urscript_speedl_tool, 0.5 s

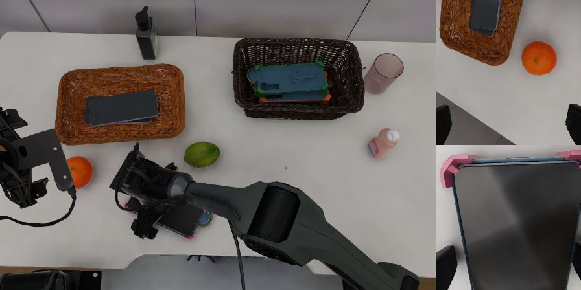R -118 895 181, 3 100 -2, 40 1 92, 99. L -323 666 231, -4 91 41, 31 40 -86, 99. Camera 907, 1 94 35, 100 -1 0

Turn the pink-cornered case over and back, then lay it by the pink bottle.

speedl(in_tool([0.000, -0.001, -0.001, 0.00, 0.00, -0.01]), a=5) # right
rq_move(157) # right
speedl(in_tool([0.000, 0.000, 0.000, 0.00, 0.00, 0.00]), a=5) # left
rq_move(0) # left
